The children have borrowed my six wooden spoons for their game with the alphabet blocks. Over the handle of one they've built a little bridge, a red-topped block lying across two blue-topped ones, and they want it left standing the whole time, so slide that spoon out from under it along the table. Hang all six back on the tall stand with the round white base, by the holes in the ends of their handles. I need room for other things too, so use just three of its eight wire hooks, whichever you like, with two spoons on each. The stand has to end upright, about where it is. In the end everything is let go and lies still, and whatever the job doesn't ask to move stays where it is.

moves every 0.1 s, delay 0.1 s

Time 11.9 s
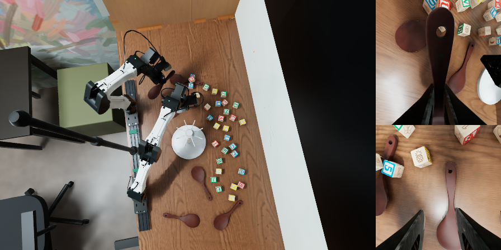C579 R495796338531591528524522405039 L467778361548588495561463430014

R500495500
R501495500
R501494501
R501494501
R501494501
R501494501
R501494501
R500503500499500500500
R500513499497500500500
R500529497494500501500
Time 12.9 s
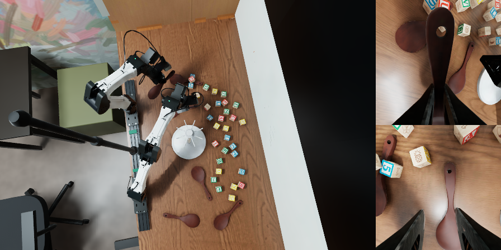C579 R495796337531591528523521405039 L467778361548588495561463430014

R499546494491501502500
R498557494491500503500
R497566493490500503500
R495562491490500504500
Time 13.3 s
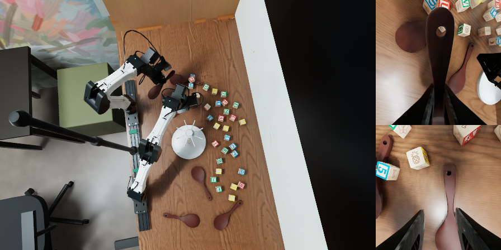C579 R496802337532591526523519405039 L467778361548588495561463430014

R495552492492500503500
R496539494494500503500
R495532494494500502500
R495528494494500502500
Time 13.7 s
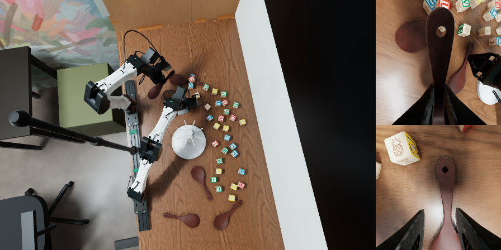C579 R496808337532592524523517404039 L467778361548588495561463430014

R495528494494500503500
R495528494494500503500
R495528494494500503500
R495524495495500502500
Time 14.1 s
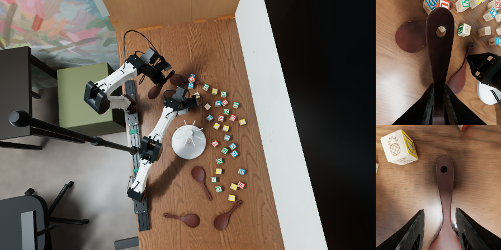C579 R495811336531593522523515404039 L467778361548588495561463430014

R496514497497500502500
R498505498
hold
hold
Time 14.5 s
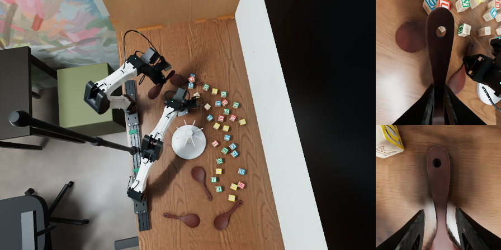C579 R495815335530593519522513403039 L467778361548588495561463430014

hold
R499496501501500500500
R499491502503500499500
R497499501501500500500
R497505499
R499499502501500499461
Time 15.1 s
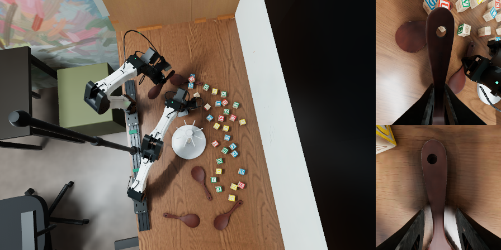C579 R495817334530594518522512403039 L467778361548588495561463430014

R498499500501500500461
R498498501501499500485
R498498501501499500486
R498498501500499501486
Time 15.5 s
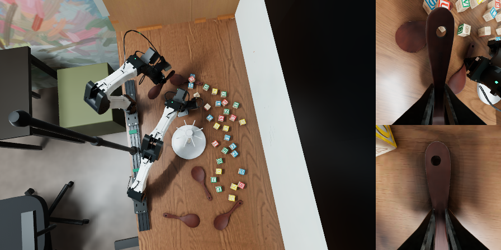C579 R495817334531593519521512403014 L467778361548588495561463430014

R497498500500499501486
R497498501
R498498501
R498498501
R498498501
R498498501
R498498501
R498498501
R498498501
R499498501
R499498501
R499498501
R499498501
R499498500
R499498501
R499498501
R500498501
R500498501
R500498501
R500498501
R500498501
R500498501
R500498501
hold
R500498501
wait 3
R500498501501500500514
R500499501501500500511
R500499500500500499508
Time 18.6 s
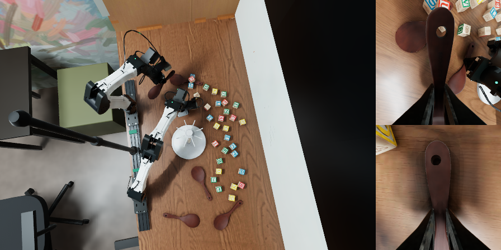C579 R494817335529594520522514403025 L467778361548588495561463430014

R502500498
R502500498
R502500498
R501503498499501502500
R500504498498500505500
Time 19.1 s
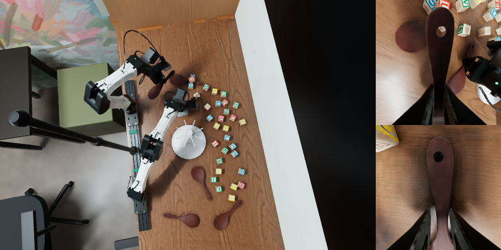C579 R494817334529594520522513403025 L467778361548588495561463430014

R500504499498500506500
R503507505500500506500
R503517503499500505500
R503525500498500504500
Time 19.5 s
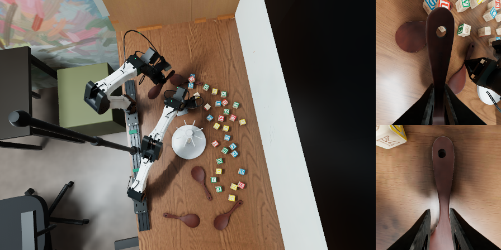C579 R492813335524595519523514404025 L467778361548588495561463430014

R503525498498501503500
R504522498
R505523498
R505525497
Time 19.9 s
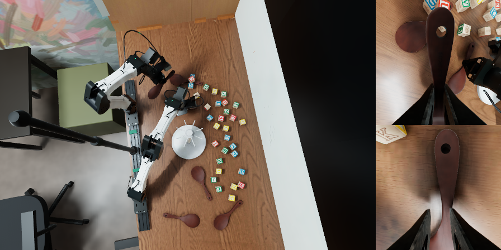C579 R491814336523595520523515404025 L467778361548588495561463430014

R504527496497501502475
R504528495496501502475
R504528494496501502493
R504527495496501502500
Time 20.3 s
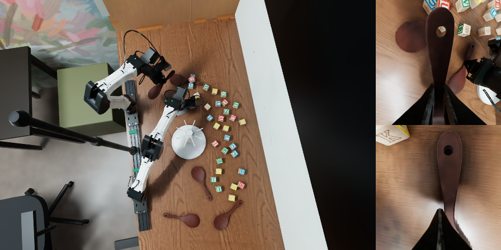C579 R491815336522595520523515404000 L467778361548588495561463430014

R504525495497501502500
R504525495497501501500
R504530495497501501500
R503528493496501502500
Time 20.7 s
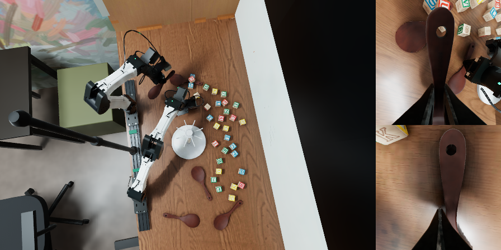C579 R492817336523595520523515404000 L467778361548588495561463430014

R503521493497501502500
R503521493497501502500
R503521493496501502500
R502520493496501502500
R500500500500500500500
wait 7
R500495499
R499489498
R500485497500500500534
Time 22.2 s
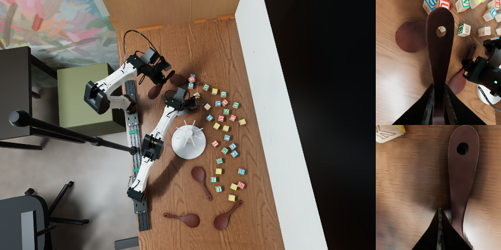C579 R492817336523595520523515404000 L467778361548588495561463430014

R501479496500501500534
R504481492499502500520
R500500500500500500500
R500500500500500500500
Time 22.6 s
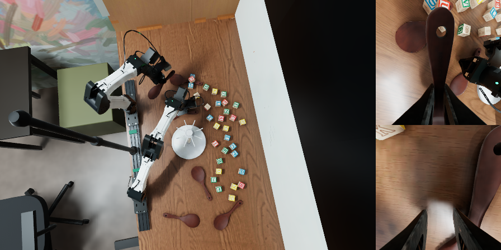C579 R491817335521596518523514404033 L467778361548588495561463430014

hold
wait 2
R500492498501500500500
R500485498
R501476494502503500500
